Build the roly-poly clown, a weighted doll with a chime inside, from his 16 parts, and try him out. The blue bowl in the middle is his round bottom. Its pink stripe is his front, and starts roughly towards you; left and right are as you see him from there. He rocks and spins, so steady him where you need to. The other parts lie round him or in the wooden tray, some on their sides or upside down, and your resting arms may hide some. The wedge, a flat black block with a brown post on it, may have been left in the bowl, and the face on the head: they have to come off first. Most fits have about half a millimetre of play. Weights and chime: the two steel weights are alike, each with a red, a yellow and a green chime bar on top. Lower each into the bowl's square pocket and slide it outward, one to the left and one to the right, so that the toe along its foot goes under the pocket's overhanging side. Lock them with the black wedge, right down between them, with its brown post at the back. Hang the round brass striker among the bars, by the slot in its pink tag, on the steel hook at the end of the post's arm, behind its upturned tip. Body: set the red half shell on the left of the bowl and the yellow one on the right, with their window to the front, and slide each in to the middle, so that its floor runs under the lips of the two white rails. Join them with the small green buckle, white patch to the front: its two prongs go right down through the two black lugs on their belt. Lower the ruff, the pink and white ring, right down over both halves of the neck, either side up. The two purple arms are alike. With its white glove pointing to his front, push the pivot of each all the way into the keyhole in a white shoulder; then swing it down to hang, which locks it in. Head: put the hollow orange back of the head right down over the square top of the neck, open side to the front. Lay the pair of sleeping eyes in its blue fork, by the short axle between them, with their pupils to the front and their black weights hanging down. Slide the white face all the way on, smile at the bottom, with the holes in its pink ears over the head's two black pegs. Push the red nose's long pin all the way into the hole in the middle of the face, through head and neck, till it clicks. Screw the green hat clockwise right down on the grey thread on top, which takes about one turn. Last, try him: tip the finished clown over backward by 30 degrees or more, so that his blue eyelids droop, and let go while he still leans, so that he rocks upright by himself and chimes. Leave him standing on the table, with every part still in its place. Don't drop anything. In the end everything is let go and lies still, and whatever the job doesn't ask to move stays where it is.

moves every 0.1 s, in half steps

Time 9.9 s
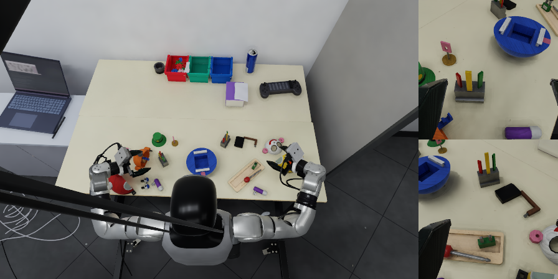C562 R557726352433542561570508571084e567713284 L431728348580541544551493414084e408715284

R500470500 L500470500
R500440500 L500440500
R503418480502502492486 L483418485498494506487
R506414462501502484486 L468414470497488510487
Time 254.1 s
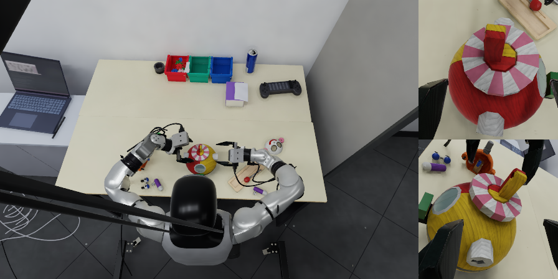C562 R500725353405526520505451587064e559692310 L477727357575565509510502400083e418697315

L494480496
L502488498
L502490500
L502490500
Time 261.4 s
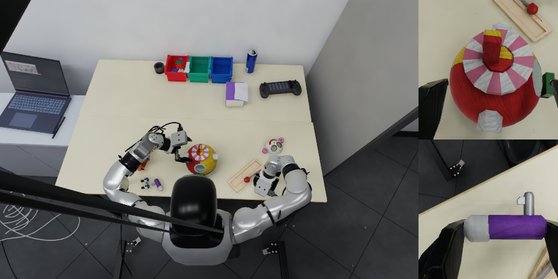C562 R549757325489596475412502548059e563688303 L477725357577564508509502400083e417696315

hold
hold
hold
hold
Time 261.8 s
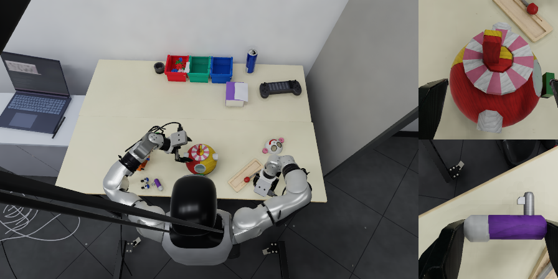C562 R548757325488596475413502549059e563688303 L477725357577564508509502400083e418696315

R488494509500510504490 L512494499492500502500
R477490517498522506490 L522486501484498505500
R465484526496534508490 L532484508472496508500
R457480528494540508490 L537486512464494510500
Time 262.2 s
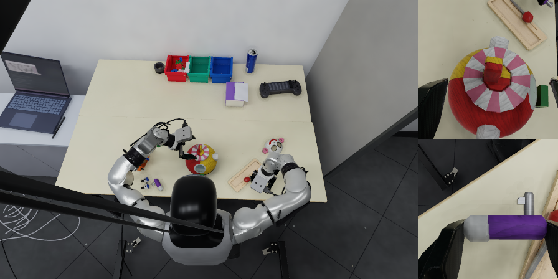C562 R544755328482595476420500560059e563688304 L483721358575566503508495400083e423694320

R453478529494544508490 L539496518466492510500
R451478529495544510490 L535508520468490510500
R449478529495544510490 L519512515480492507500
R449476529495544510490 L501510510490494507500
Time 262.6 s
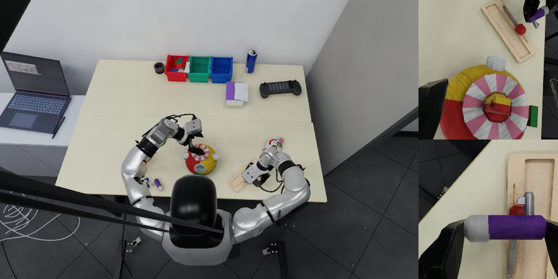C562 R536751333471593479438498579059e562687305 L489720360573568495512480403083e433691326

R449476529494544508490 L494508502
R447476529494544508490 L498506500
R446476531495542510490 L500504500
R446476531497544510490
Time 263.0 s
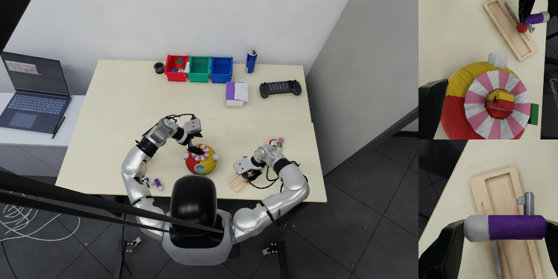C562 R528748338462591484461499592059e561685307 L488721360572569495513479403083e433691326

R446476535497544510490
R446476537497544510490
R463484526498528506490e494506508
R467486524498524506490e494508508
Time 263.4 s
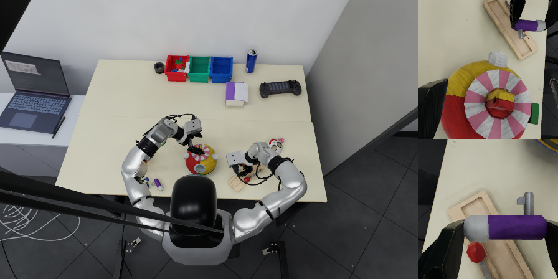C562 R520745343456589491482501598059e559684309 L488721360572569495513479403083e433691326

R467486528500522506490
R466486530502524506490
R475488523502518504490
R479490521502514504490
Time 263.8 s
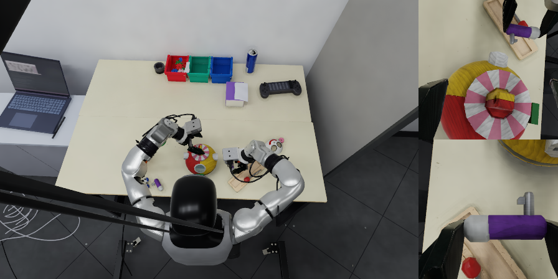C562 R516744346453588495494502600059e558685311 L488721360572569495513479403083e433691326

R479492519502512504490
R481492521502512504490
R483492519502510502490
R483490519504510502490
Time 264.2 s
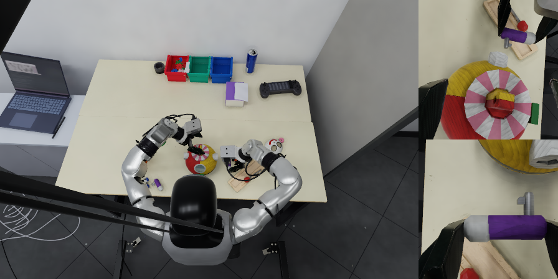C562 R513744348452588497501504600059e556685312 L488721360572569495513479403083e433691326

R485490519504510504490
R487490517504508504490
R489492513
R494494508
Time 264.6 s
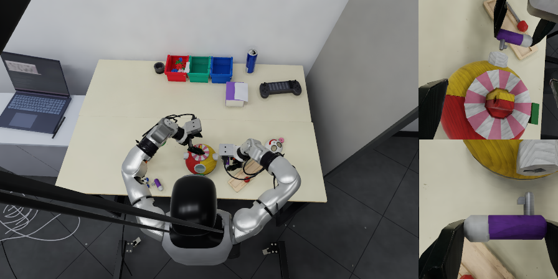C562 R512744350451587500505503600059e556685313 L488721360572569495513479403083e433691326

R496492508
R496492506
R496492506
R496494504
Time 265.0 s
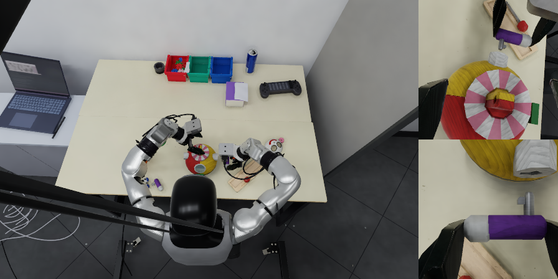C562 R511743350450587501505502600059e556685313 L488721360572569495513479403083e433691326

R498496502
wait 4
R496500502
R490498503502500502490
R488498503
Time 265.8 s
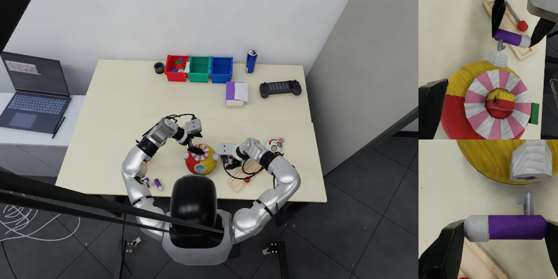C562 R510743351450587502505501600059e555685313 L488721360572569495513479403083e433691326

R484498501502500506490
R488498499
R492500498
R498502496
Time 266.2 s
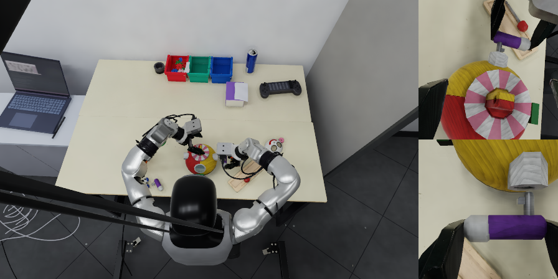C562 R509742351449586503505499600059e555685313 L488721360572569495513479403083e433691326

hold
hold
R498502498
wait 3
R498502500
hold
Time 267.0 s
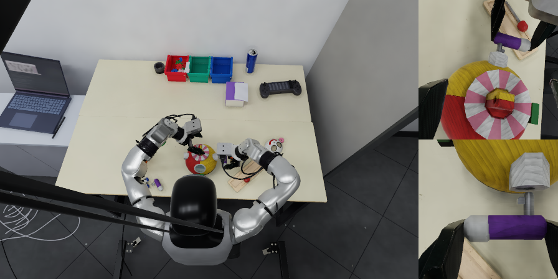C562 R509743351448585503505500600059e555686314 L488721360572569495513479403083e433691326

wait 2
R496500500
R492500498
R490500501
R488500499
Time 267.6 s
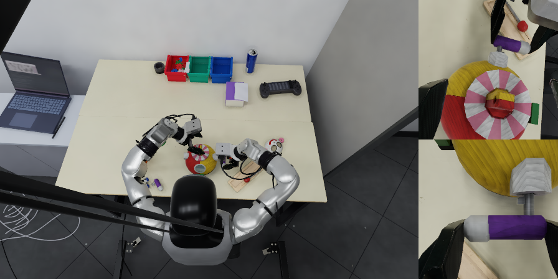C562 R508743351448585503506500600059e555686314 L488721360572569495513479403083e433691326

R488498501
R486498501
R484500501
R482498497
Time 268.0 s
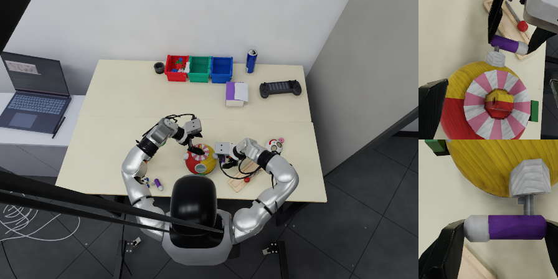C562 R507743352449586505508499600059e554686315 L488721360572569495513479403083e433691326

R478498495
R476500493498494504490
R477500491498494504490
R481502489498494504490
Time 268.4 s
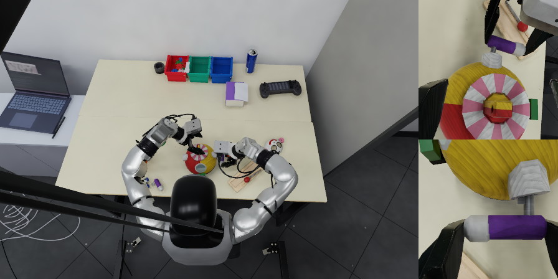C562 R506742353449586507509498600059e554685315 L488721360572569495513479403083e433691326

R483504487496494502490
R483504485496492502490
R485506485496492502490
R485504485496492502490
R485504485496492502490
R485506485496492502490
R485506485496492502490
R485506485496492502490
R485506485496492502490
R485506485496492500490
R485506485496492500490
R493506484494492500490
R501506484494492500490
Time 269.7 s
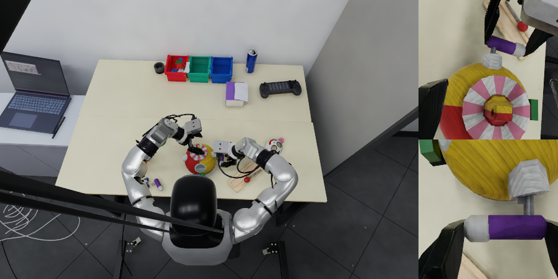C562 R506742353448585506509498600059e554685315 L488721360572569495513479403083e433691326

R505506484496492500490
R511506487498494500490
R512504491
R516502495
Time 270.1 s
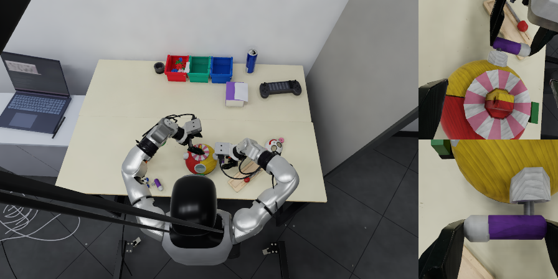C562 R506742351447584503506501600059e555686314 L488721360572569495513479403083e433691326

R518502497
R518502497
R512502497
R508504498
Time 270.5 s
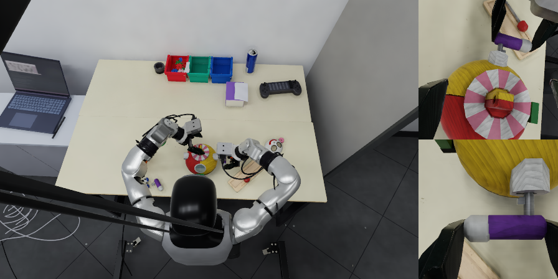C562 R508742351446584503506500600059e555686313 L488721360572569495513479403083e433691326

R506504500
R506504500
R506504498
R506504498
R504504498
hold
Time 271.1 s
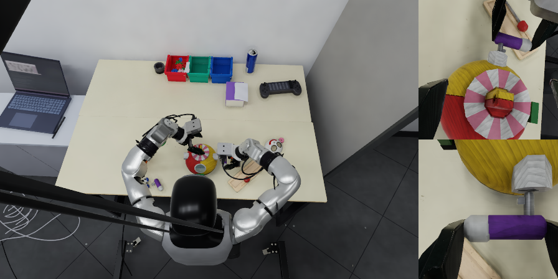C562 R509742351447585503505500600059e556686313 L488721360572569495513479403083e433691326

hold
hold
R500498504500498498490
R500498506502496498490
R500498506
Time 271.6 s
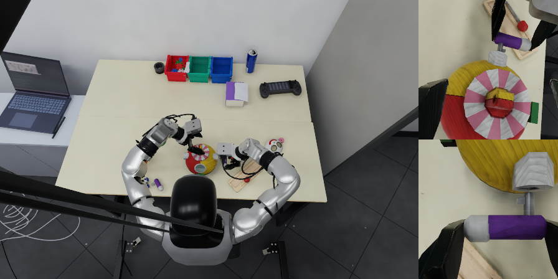C562 R509743351448585502504500600059e555686313 L488721360572569495513479403083e433691326

R498496506
R498496502
R498496502
R498496502
hold
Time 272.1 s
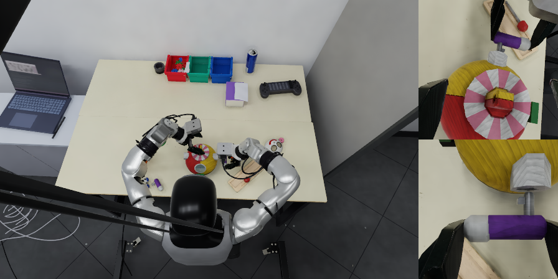C562 R509742351448585502504500600059e555686314 L488721360572569495513479403083e433691326

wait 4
R498500502502500500490
hold
hold
R494500500
R492500500
R490500501
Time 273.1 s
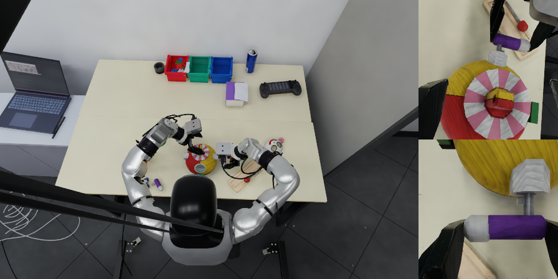C562 R508742351448585502503499600059e555685314 L488721360572569495513479403083e433691326

R488498501
R488498501
R486498501
R486498501
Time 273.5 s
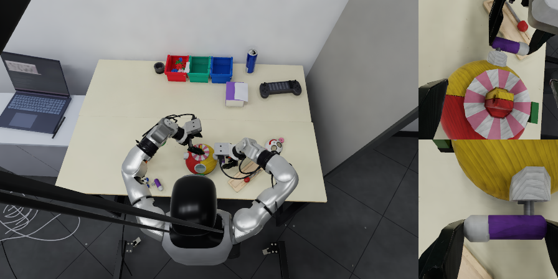C562 R506743352449586503502498600059e554685315 L488721360572569495513479403083e433691326

R486498501
R486498499
R484498499
R488498499
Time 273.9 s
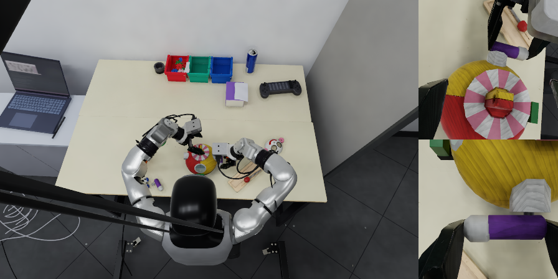C562 R504743352449586503503498600059e553685316 L488721360572569495513479403083e433691326

R494498500
R496496500
R498498500
R498496500
R498498500
hold
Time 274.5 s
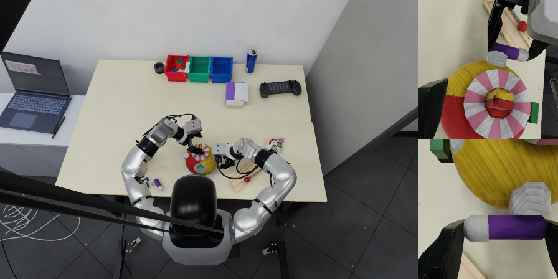C562 R504743352449586503503498600060e553685316 L488721360572569495513479403083e433691326

R498500500512500501490
R498504500524500501490
R498506502534500500490
R498508502540500500490
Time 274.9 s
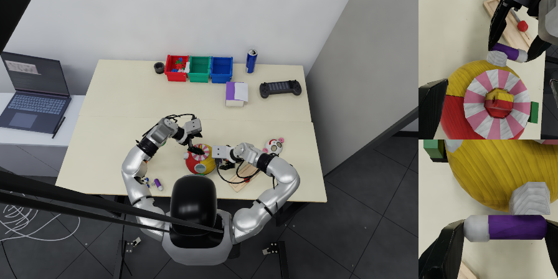C562 R504743352448584515505485599059e555686313 L488721360572569495513479403083e433691326

R498508502542498498490
R498506502542498498490
R498506502540498498490
R498508500540498498490
